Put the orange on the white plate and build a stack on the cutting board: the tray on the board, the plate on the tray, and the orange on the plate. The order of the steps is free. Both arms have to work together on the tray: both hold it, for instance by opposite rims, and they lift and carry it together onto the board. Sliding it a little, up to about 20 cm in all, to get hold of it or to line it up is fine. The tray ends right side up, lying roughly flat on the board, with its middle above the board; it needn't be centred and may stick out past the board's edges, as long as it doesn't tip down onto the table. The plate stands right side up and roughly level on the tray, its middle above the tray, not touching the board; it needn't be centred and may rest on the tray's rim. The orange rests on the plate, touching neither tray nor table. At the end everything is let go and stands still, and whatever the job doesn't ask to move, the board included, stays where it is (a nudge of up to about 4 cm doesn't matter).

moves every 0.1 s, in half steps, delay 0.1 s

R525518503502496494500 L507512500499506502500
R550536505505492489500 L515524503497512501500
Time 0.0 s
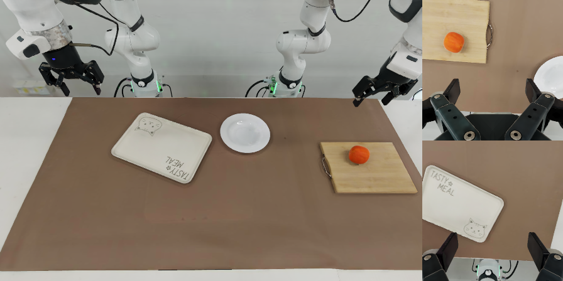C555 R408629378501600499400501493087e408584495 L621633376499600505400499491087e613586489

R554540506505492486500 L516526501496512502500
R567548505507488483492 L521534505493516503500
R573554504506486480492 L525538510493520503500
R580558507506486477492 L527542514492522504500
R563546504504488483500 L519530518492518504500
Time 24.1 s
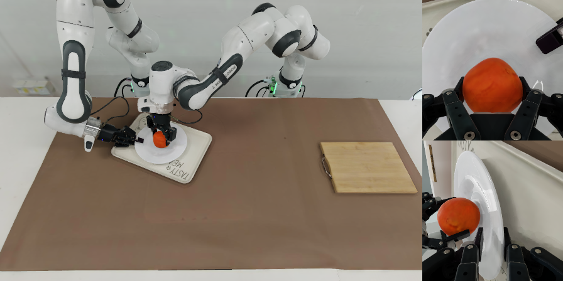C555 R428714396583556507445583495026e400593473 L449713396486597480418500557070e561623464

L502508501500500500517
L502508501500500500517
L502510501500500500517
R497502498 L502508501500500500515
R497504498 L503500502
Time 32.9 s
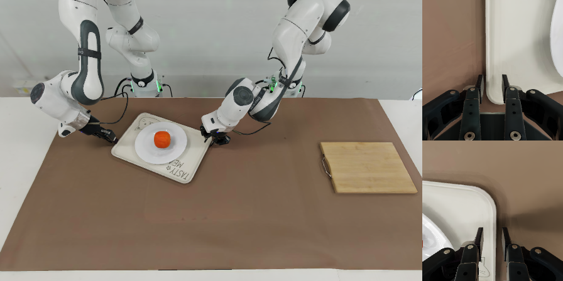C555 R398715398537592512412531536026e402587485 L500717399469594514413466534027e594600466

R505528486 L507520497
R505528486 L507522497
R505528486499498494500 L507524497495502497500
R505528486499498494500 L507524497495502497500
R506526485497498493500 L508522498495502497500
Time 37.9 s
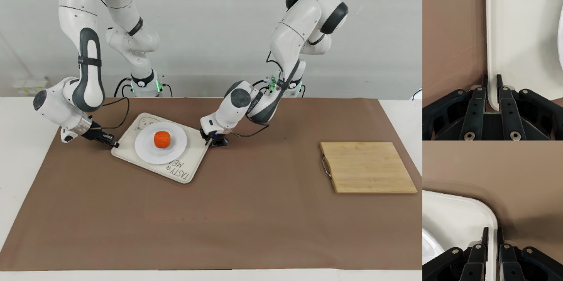C555 R399720395539591512412533535012e402589480 L499720399470595512413467536013e593601465

R518412502 L510414500
R537404506 L530408499
R554402513501504503490 L547408496
R577416519502506504490 L570426497501504503490
R593432523502508504490 L584444497502506504490
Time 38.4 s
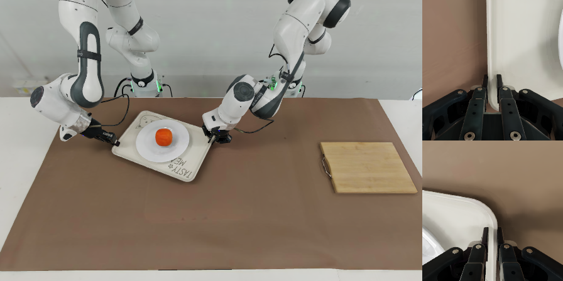C555 R404713393541591511413535535012e403588483 L504712397472595512412469536013e594598468

R577448526502506504490 L570460504502506504490
R580460528502506504490 L573468507502506504490
R584464526501508503490 L573468507499504504490
R576464523499508502490 L568468508499504504490
R586462523496508502490 L577466504499504504490
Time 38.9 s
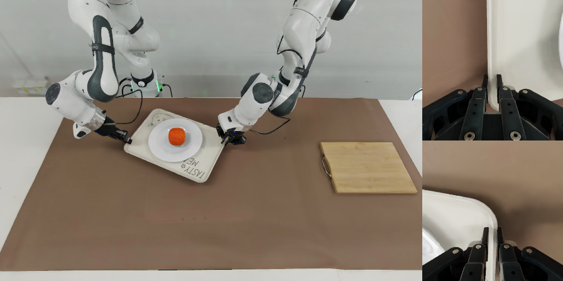C555 R418710394540591513413533537012e406586486 L518710394472595513413469538013e599595472

R592460522496510502490 L584464502499506504490
R583460521496510502490 L574464502499504504490
R587460521497510501490 L578464503499504504490
R590462521497510501490 L580464504499504504490
R580462521497508501490 L569464506499504504490
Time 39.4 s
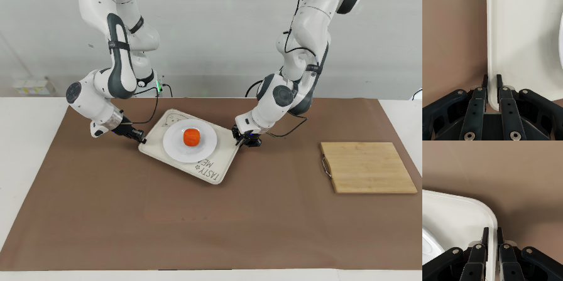C555 R433710394540591512414532539012e409586488 L533710392473595514414469541013e603592476

R586462520497510501490 L575464503501504506490
R588462520496510502490 L578464503501504506490
R578462520496510502490 L568464503501504506490
R581460520496510502490 L571464503499504504490
R585460517496510502490 L574464502499504504490
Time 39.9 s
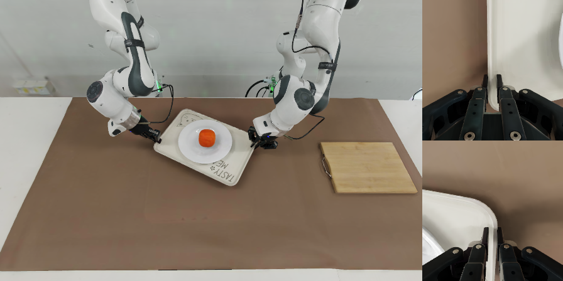C555 R449710395540591511415532542012e412586488 L549710390473595515415469543013e606591478

R575462518497508501490 L563464504498504506490
R581462517497508501490 L570466504498504506490
R586464516496508499490 L575466503500504507490
R577466512496508499490 L565466504501504506490
R584466509497510501490 L572466501499504504490
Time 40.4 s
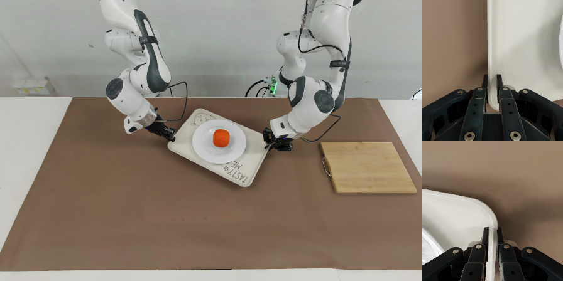C555 R464709397540591510416532544012e414586489 L564709388474595516417469546013e608590480

R588468507497510501490 L575468501499504504490
R578470503497508501490 L566468499
R585472500497508501490 L573466497
R590472496498508499490 L578466496499502504490
R581472495498508499490 L570466497
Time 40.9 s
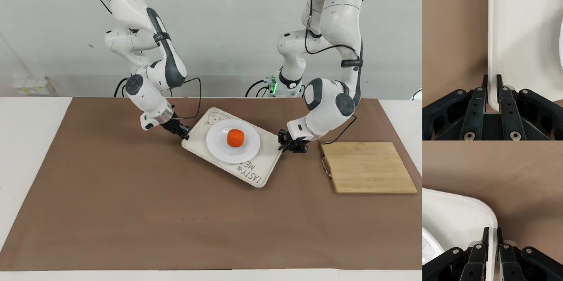C555 R478708399540591508417532546012e417586489 L578710386473595517418468547013e611590480

R588472495498508499490 L575464493498504503490
R591472495498510499490 L579464491499506502490
R582472493497510501490 L569464492499506502490
R587470494497510501490 L574464491499506502490
R591470492497510501490 L578466488501508503490
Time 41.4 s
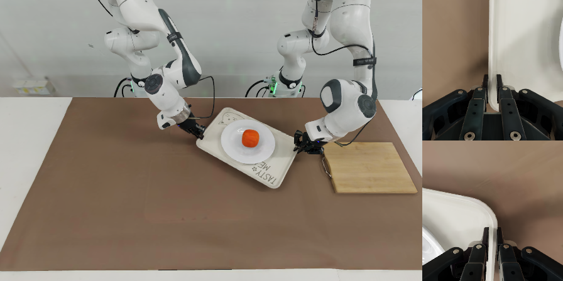C555 R494708400541591508419532549011e421588485 L593709385473595517419468549013e614590480

R580470490496508502490 L567470490501508503490
R586472489496508502490 L572472487501508503490
R588472488495508504490 L575476483499508504490
R577474487495508504490 L565478484501508506490
R584474487495508504490 L570480483501508506490
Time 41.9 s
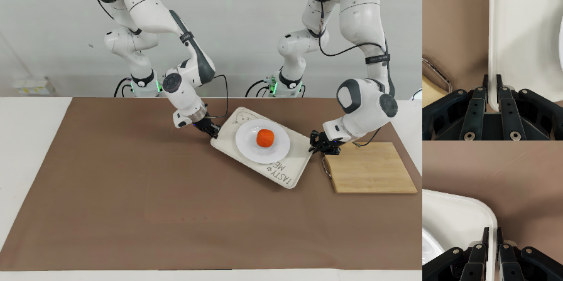C555 R509708401542591507421533551011e425590482 L608707383474595517420469551012e617590479

R590474486495508504490 L576480482502508504490
R580472487495508504490 L566480482502508504490
R585472486495508504490 L571480481502508504490
R590472486495508504490 L576478482502508504490
R581470485493506503490 L567478483501508506490
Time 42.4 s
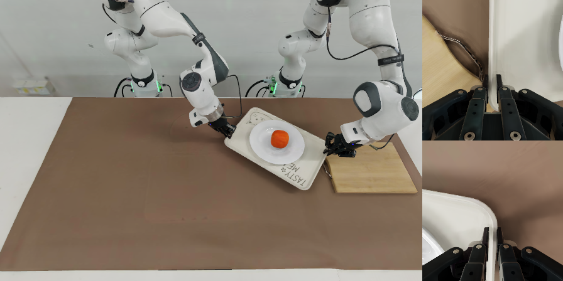C555 R524708402541591506422532554011e430593477 L623708381475595518421469553012e621592476

R586470484493506503490 L573478482501508506490
R591470485493508503490 L577478480501508506490
R582470486493506503490 L569478482501508506490
R588470485493508503490 L574478481501508506490
R591470485493508503490 L577480480501508506490
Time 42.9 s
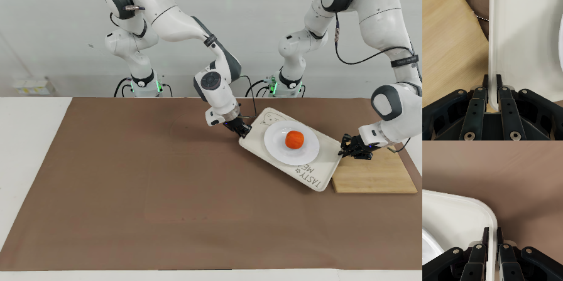C555 R539708402542591505424532556011e436598473 L638707379475595519422469555012e625594473

R582470483493506503490 L567478480499508504490
R587470482493508503490 L572478479499508504490
R592468483493508503490 L576478477499508504490
R582466483493506503490 L567478480501508506490
R588466485493506503490 L574478481501508506490
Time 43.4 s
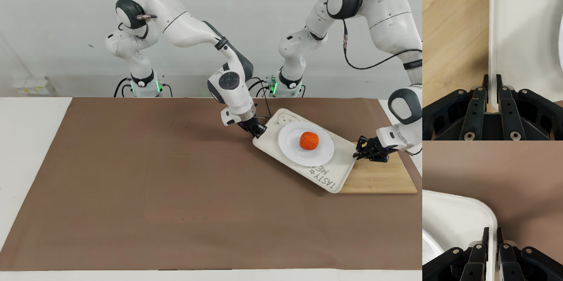C555 R555709403542591504425532558011e444604469 L652707377476595519424470557012e630598469

R592464483492506504490 L577480480501508506490
R582464483494506505490 L569480482501508506490
R588462485494506505490 L573480482501508506490
R593462484492508504490 L579478481501508506490
R581462485492506504490 L566478482500508507490
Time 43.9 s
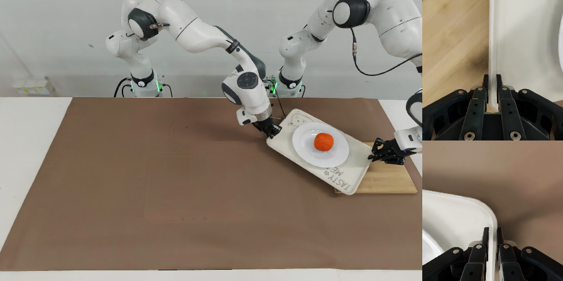C555 R570709403542591504427532560011e452612467 L667707375477595520425469559012e635603465

R586462484492506504490 L571478481500508507490
R583462485492506504490 L569478482500508507490
R567460483492506504490 L553478483500508507490
R565462484492506504490 L549476485498508506490
R557460484492506504490 L543476486498508506490
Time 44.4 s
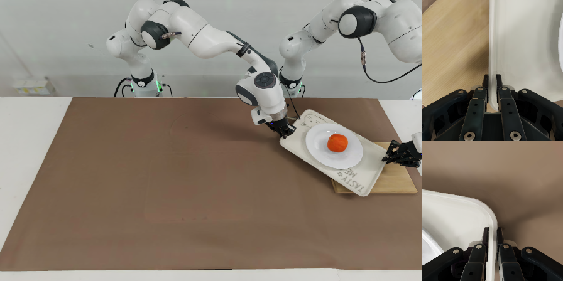C555 R583709403542591503428531562011e460621466 L680708373477595521426469560012e641609460

R553458486492506504490 L540476488498508506490
R548460487489506505490 L536476491500508507490
R542460488489506505490 L529478493500506507490
R537462489489506505490 L523480494500506507490
R532460488489504505490 L518480495500506507490
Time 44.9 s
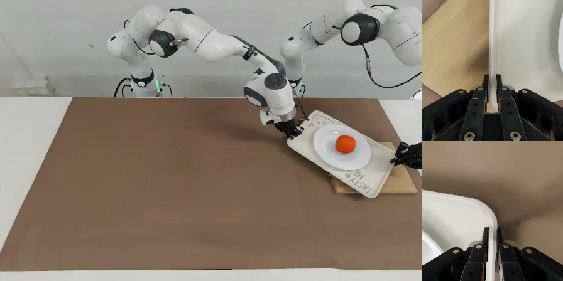C555 R591710403542591503429531563011e466629466 L687708371478595521427469561012e644614458

R525458488491504503490 L512478496500506507490
R520462489491504503490 L508482498500506507490
R517466490491504503490 L506486499500506507490
R513468492489504505490 L504490501500506507490
R513464492489504505490 L502486504500506507490
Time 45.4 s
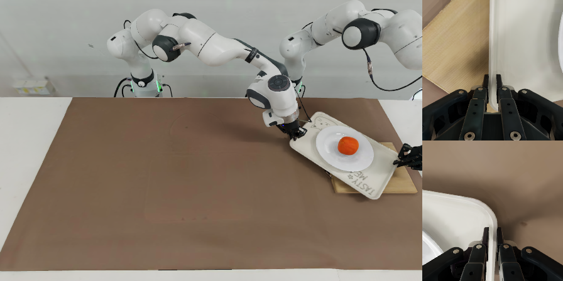C555 R594712402542591503429531564011e468633465 L690709370478595522428469562012e646616456

R510460492489504505490 L501482503498504506490
R508456491489504505490 L499478504498504506490
R508454491489504505490 L498474503498504506490
R507452490489504505490 L498474503498504506490
R507452490489504505490 L498474503498504506490
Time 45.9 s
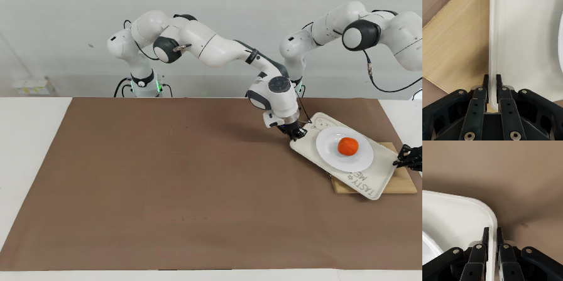C555 R595712402542591503429531564011e468634465 L690710370478595522428469562012e646617456

R507458493491504503490 L498478503498504506490
R503468495493502500490 L493484503498502506490
R501480496 L489492505501502506490
R497488498 L485498504
R497494498 L483500503
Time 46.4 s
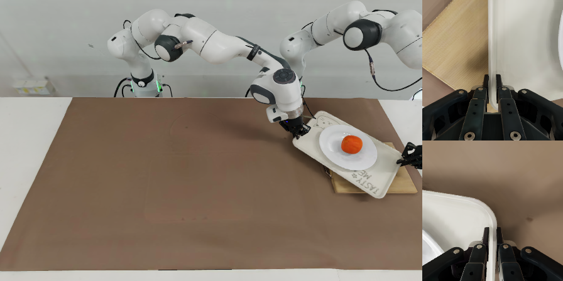C555 R596708402540592498429532563011e469634467 L692707370477595521429469563011e647617456

R497496501 L483502503
L486502503
L488502504
L488502504
L488502504
L488502504
L488502504
R502510501 L488514504
R501522503 L488526504
R501532503 L489536505
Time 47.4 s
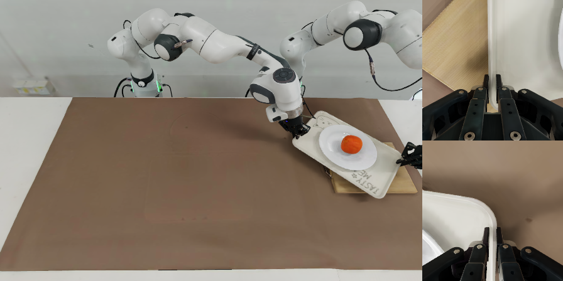C555 R595707401540592498429532563010e469633467 L691707370477595521429468563011e647617456

R502538501 L491542503
R504538501 L492540502
R506536499 L494536498
R507534497 L497532498
R508526496 L498524496
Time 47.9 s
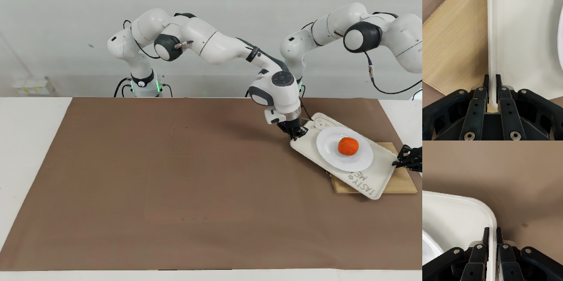C555 R594711402539592499429531563010e469633467 L690712371475594523430466563011e648619455

R508524496 L499522497
R508524496 L499522497
R508526496 L499524497
R508528496 L499526497
R508524496 L499522497
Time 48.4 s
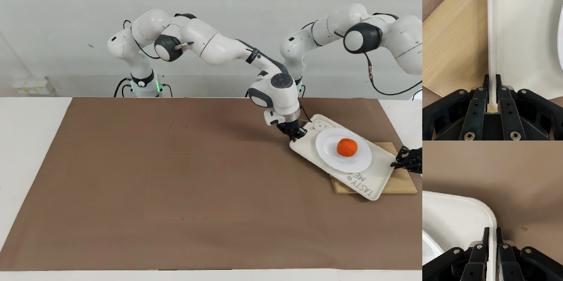C555 R594714402539592498429531564010e469634467 L690714371475594523430466563010e648620455

R508520496 L499518497
R508516496 L499514497
R508514496 L499512497
R507512497 L499510497
R506506499 L498508499
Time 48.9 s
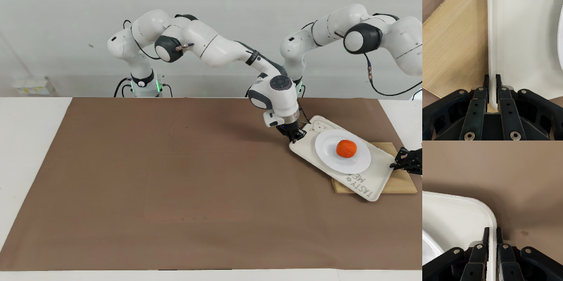C555 R594716402539592498430532564010e469634467 L690716370475594523430467563010e648620455

R506502499 L497504501
R506502499 L497504501
R506502499
R504502501
R504502501
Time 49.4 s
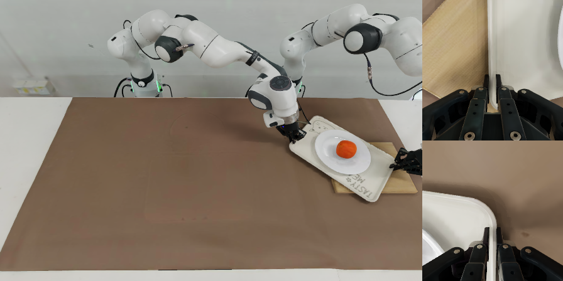C555 R594716402539592498430532564010e470635466 L691716370476594522430467563010e648620455

R504504501
R504504501
R504504501
R504504501
R504504501
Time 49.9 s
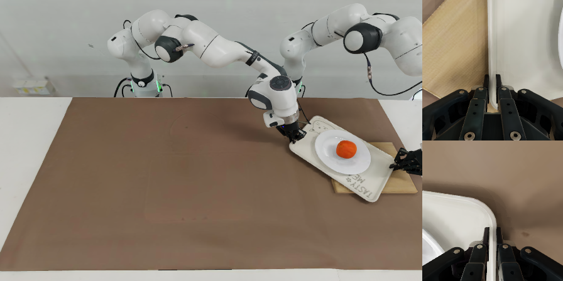C555 R594716401539592498430532564010e470635466 L691717370476595522430467563010e648620455

R503498502501498498514 L500496500500500500514
R501494503 L501494498
R501492503501498498512 L501494498499500502512
R495496507 L506490499500500500506
R492500512 L513490502
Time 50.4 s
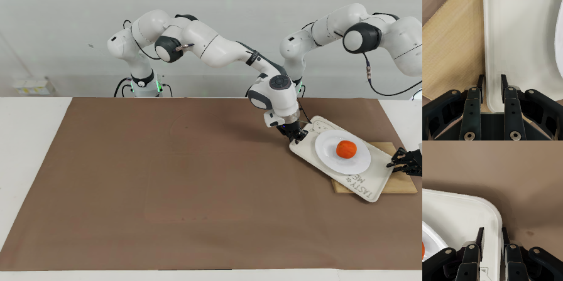C555 R595715400541591496431534564023e469634467 L689717370475594522430467564024e648619455

R492500512 L519490504
R485484511 L524474500
R477466513 L527460497
R463446518503498502507 L528442498500498500505
R449430525505496503507 L528426498500498500505
R422416543507496505521 L523404506500498500520
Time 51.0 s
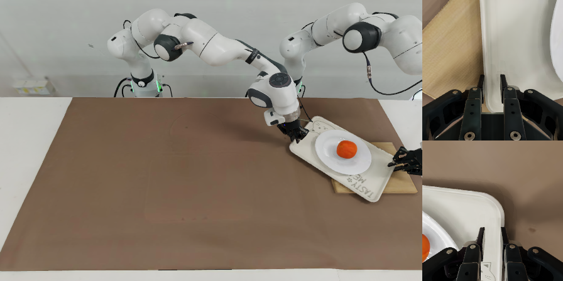C555 R595710400542590495431536563025e468631467 L689713370475594522431467564025e647618455

R398414561508496506515 L520388516498498499516
R392424569510496507522 L520394521499498497524
R392436572510496507510 L520406524499496497513
R415466563508496506508 L522440518499496497509
R439494550508496506500 L524470511
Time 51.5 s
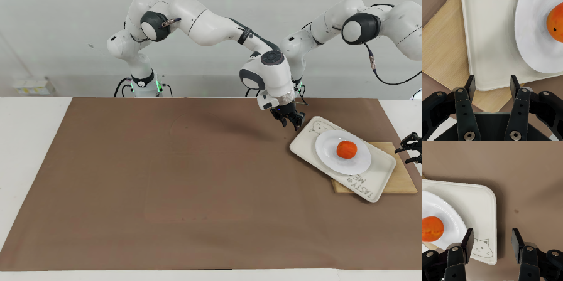C555 R585692404542590494432536564051e459615471 L687696372476594522431467565051e645613459

R458514539509496504500 L523492509
R470522530509496504500 L524500507
R477522523508496503500 L525500505
R480516522509496501500 L525496503
R482510519506496502500 L519496501
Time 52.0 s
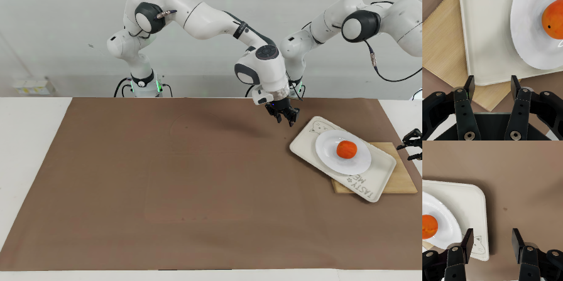C555 R580692407541591495431534564052e455609474 L688694373476594522430467564052e644611460

R485502514 L512496496
R490496510 L506498492
R495496507 L503498492
R498498503 L500500493
L501504496
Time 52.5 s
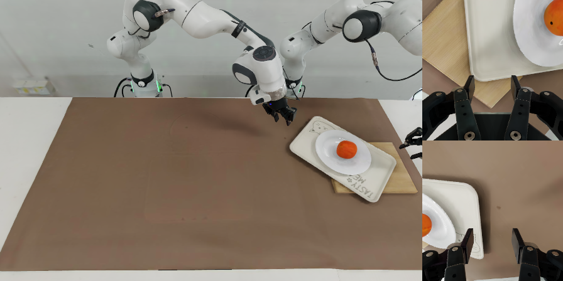C555 R578692409541591498430533563052e454608474 L690693374476595521430468563052e645611460

L501506496
L501506498
L503504499
hold
L503498502
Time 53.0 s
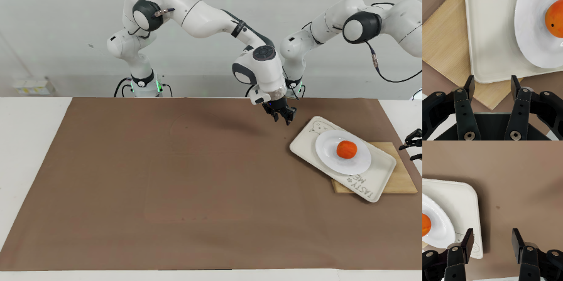C555 R578692409541591498430533563052e454608474 L690694373475595521430467563052e646612460

L503498502
R502500497
R502500497
R504500498
R504500498
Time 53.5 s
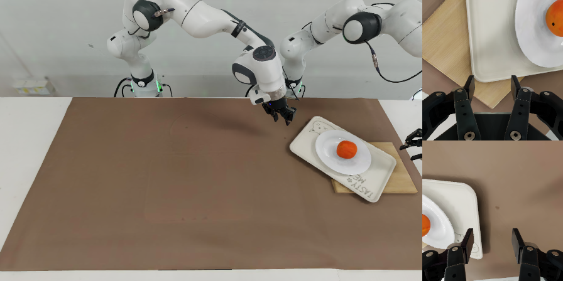C555 R578692409540591498430532563052e454608474 L690693373476595522430468563052e646613459

R504500498
R504500498
R504500498
R504500498
R504502498
R504502498
R504504498
R501502498
R501502498
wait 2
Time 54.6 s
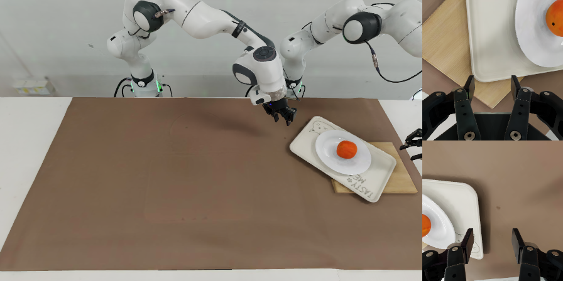C555 R578693409540591498430532563052e454608474 L690693373476595522430468563052e646613459

done
